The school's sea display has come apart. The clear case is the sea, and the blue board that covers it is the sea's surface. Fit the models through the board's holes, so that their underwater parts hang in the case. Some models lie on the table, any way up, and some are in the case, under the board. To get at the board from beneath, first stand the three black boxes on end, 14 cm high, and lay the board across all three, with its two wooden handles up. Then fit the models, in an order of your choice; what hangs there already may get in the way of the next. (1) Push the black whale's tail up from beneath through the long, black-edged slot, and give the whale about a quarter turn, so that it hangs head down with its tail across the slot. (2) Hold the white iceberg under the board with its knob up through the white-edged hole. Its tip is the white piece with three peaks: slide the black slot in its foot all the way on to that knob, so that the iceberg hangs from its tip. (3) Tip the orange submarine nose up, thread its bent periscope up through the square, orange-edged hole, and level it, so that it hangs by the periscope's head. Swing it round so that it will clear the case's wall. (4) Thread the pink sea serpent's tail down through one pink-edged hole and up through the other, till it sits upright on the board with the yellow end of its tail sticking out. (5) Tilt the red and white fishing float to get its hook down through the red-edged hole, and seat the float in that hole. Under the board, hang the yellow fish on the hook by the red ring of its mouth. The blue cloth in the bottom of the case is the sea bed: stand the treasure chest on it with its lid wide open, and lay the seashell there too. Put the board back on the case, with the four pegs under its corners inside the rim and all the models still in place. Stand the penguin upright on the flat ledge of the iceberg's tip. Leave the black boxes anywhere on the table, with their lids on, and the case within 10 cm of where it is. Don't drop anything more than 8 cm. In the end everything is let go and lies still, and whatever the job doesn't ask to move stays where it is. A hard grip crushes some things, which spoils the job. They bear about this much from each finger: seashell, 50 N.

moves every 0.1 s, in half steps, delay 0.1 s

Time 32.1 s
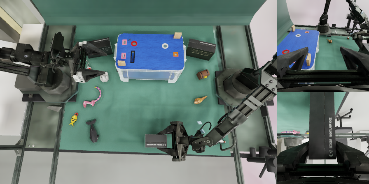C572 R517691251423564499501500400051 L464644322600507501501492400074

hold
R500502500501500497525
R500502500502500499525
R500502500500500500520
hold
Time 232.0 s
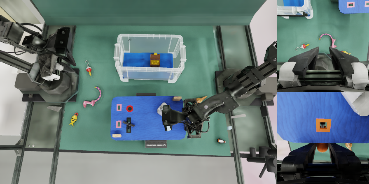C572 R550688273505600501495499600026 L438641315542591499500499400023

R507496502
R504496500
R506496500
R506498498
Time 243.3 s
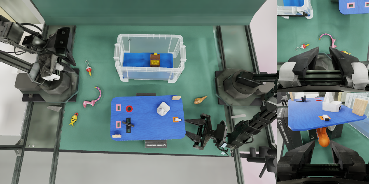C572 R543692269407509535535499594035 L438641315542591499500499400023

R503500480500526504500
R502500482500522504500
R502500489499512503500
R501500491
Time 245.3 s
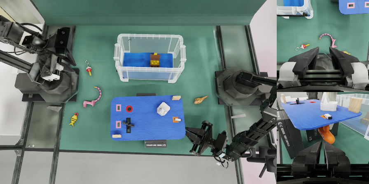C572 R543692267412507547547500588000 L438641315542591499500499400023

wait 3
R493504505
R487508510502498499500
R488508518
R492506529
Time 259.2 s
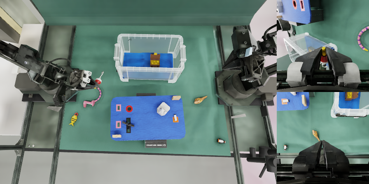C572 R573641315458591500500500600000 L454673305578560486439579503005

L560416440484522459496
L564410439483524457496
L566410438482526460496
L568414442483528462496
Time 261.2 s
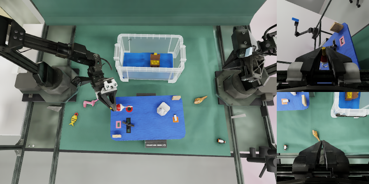C572 R573641315458591500500500600000 L471663280537517409455589499006

L497490503491512505496
L497490508490512506496
L495492508490512506496
L498490507491510505496
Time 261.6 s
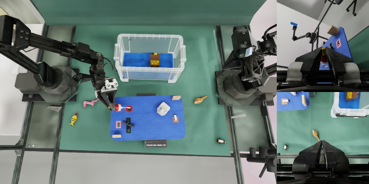C572 R573641315458591500500500600000 L469664281528515405450587498006

L501488504494506502496
L507486502
L509486501
L509486501
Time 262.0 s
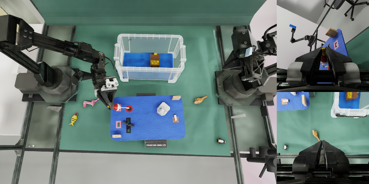C572 R573641315458591500500500600000 L469664281526514405449586499006

L509486501
L506488500
L504492500
L502496499
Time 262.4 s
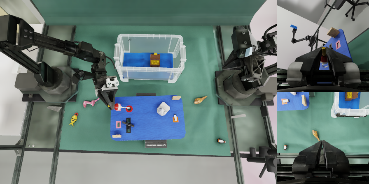C572 R573641315458591500500500600000 L469663281527513404450586498006

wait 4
L500504500
L500510500
L500516500501500502496
L500520500
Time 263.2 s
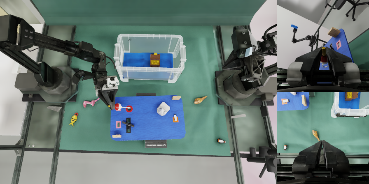C572 R573641315458591500500500600000 L470663281527513404449586497006

L498522501501498502496
L498516501
L496514500
L494512500
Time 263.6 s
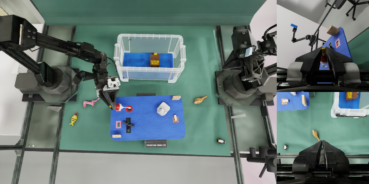C572 R573641315458591500500500600000 L470665281527513405450586497006

L494512500
L494512500
L494512500
L496508500
L498504501
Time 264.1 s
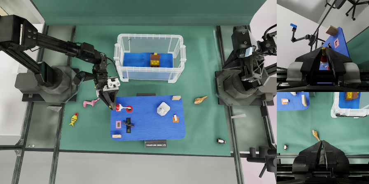C572 R573641315458591500500500600000 L470666281527513405449586497005

L498502501
L498508501
L500514500
L500514500501500502496
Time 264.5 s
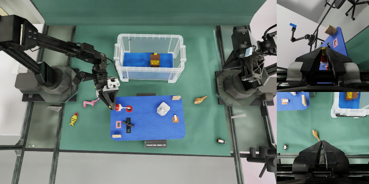C572 R573641315458591500500500600000 L470667281527513405449586497005

L502510499499500509496
L504506500499500515496
L502504499500500511496
L504498499
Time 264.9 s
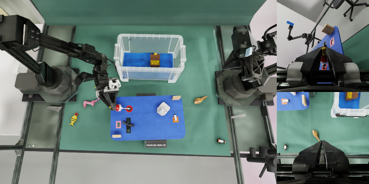C572 R573641315458591500500500600000 L470669282527515405443582497005

L504496499
L504494499
L504494499
L504494499
L504494499
L504494499
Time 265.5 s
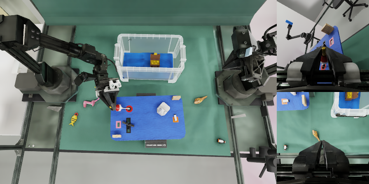C572 R573641315458591500500500600000 L470669282527515405443582497005

hold
hold
hold
L502498499499502509496
L504498500498500518496
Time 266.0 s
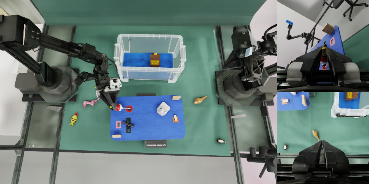C572 R573641315458591500500500600000 L470669282527515405442581497005

L506494500500500522496
L508494499500502522496
L510490498500502522496
L509488496499502524496
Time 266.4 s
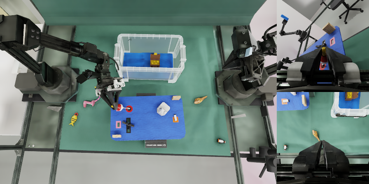C572 R573641315458591500500500600000 L472667282525518405430572496005

L510490498499502524496
L512490498500502522496
L507494497499502513496
L503498497
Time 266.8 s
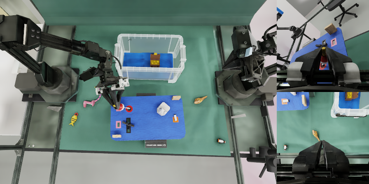C572 R573641315458591500500500600000 L474666282522521405421561495005

hold
hold
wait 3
L504496499500500511496
L511492500499500520496
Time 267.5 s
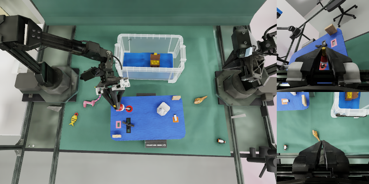C572 R573641315458591500500500600000 L474666282521521405419559496005

L515490501499500526496
L518492502498502529496
L520494501499502530496
L522492502499500530496
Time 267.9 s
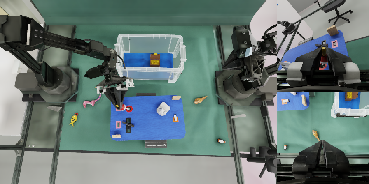C572 R573641315458591500500500600000 L477664282516524404410542495005

L522494500498500529496
L522494502498500529496
L522496502499502530496
L522496502500502528496
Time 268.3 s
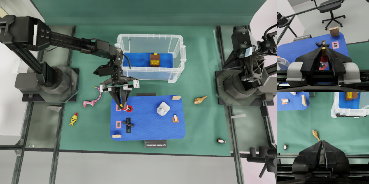C572 R573641315458591500500500600000 L481664282511526404403522495005

L522500500500502528496
L523502500499500526496
L522508500499500520496
L518514502499500513496
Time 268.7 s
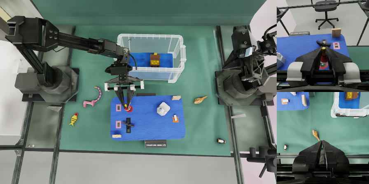C572 R573641315458591500500500600000 L485665282506527404400505495005

L511516502500500506496
L506516500
L504514500
L504512500
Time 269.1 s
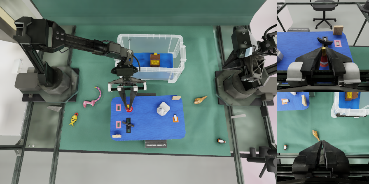C572 R573641315458591500500500600000 L486668282505527404400500495005

L504514500
L503514501
L500510500
L500504500
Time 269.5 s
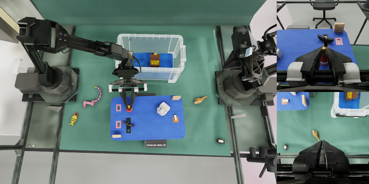C572 R573641315458591500500500600000 L487670282505527404400500495005

hold
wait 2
L501500502500500496537
L501500502501498497537
L498500501500500500527
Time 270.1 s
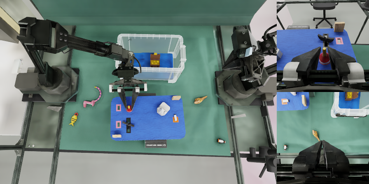C572 R573641315458591500500500600000 L487671282505527404400502495038

L498498501500500500507
hold
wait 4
L498492522
L496486546
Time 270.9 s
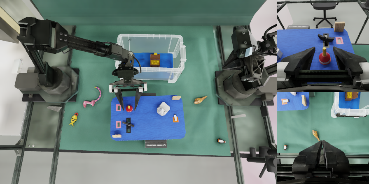C572 R573641315458591500500500600000 L486671282504527404400501496041

L498472567499496503500
L504458576498490505500
L506438555493484516500
L506428532490480523500
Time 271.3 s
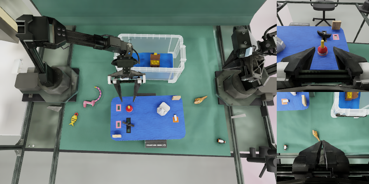C572 R573641315458591500500500600000 L485666293507525403401494492041

L512426493488474524500
L521430466488470524500
L525452443491470521500
L524470424495476515500
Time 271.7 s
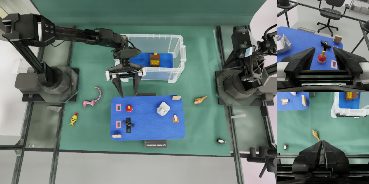C572 R573641315458591500500500600000 L488654289520520404406477475041

L524482418496478512500
L517490444498484507500
L513492446498482507500
L515492439498478511500
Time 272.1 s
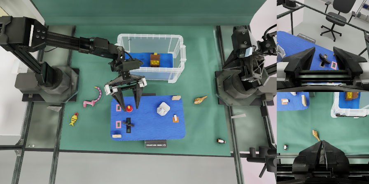C572 R573641315458591500500500600000 L491652278529521407411471466041

L515494421497476514500
L508494443498484507500
L502498445497482510500
L501498442496474517500
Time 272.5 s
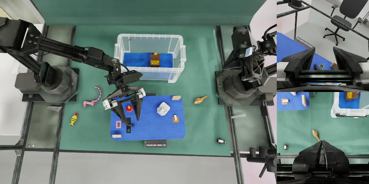C572 R573641315458591500500500600000 L493652267539522410418464456041

L497498437498478516500
L484500431496476519500
L480506433496470523500
L485506455498478516500
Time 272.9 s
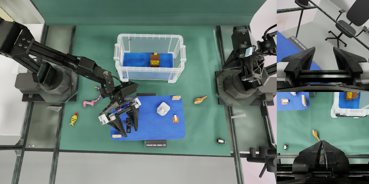C572 R573641315458591500500500600000 L490652255550525417431453445041

L474508456498480518500
L471516460499472524500
L454524453498470529500
L441528454501472530500
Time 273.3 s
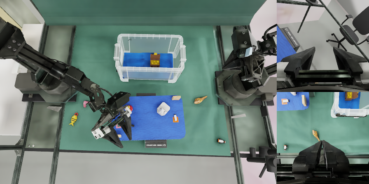C572 R573641315458591500500500600000 L483655246559532426451442436041

L437536471503472531500
L434538480506470532500
L455528489505480519500
L455528496508484516500
